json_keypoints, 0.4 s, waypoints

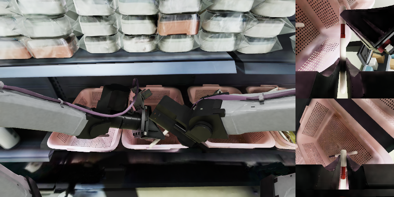R 254 -105 123, 81 -22 -54, -55 -60 -58, 11. L 202 -38 112, 18 -89 -42, -48 -45 75, 10. Camera -94 5 532, 76 0 -65, -1 -100 -1
{"right": {"points": [156.4, -78.1, 187.6, 262.3, -95.5, 131.7, 245.1, -114.3, 113.7]}, "left": {"points": [180.6, 69.3, 162.7, 194.8, -44.4, 123.8, 209.4, -30.6, 100.9]}}

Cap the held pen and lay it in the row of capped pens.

{"right": {"points": [138.9, -57.6, 188.4, 237.8, -69.0, 120.6, 226.3, -80.4, 108.8]}, "left": {"points": [200.6, 57.9, 174.7, 231.0, -52.6, 137.7, 241.0, -43.2, 123.1]}}
